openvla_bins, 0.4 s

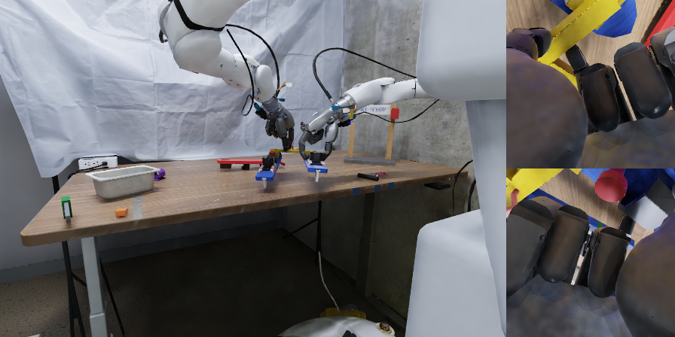R 192 -35 846, -6 98 19, 99 9 -11, 41, tips -73 -140 220, -72 -192 221, -31 -144 124, -10 -148 122, 4 -150 111. L 116 -66 950, 1 99 15, 20 -15 97, 16, tips -48 148 223, -46 173 224, -23 143 133, -3 147 129, 11 154 117. Camera 228, 0 -98 -20

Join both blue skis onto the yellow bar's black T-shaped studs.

114 128 164 110 168 132 0 128 128 128 128 128 128 128 128 128 128 128 128 128 128 128 124 136 160 112 120 125 0 128 128 128 128 128 128 128 128 128 128 128 128 128 128 128
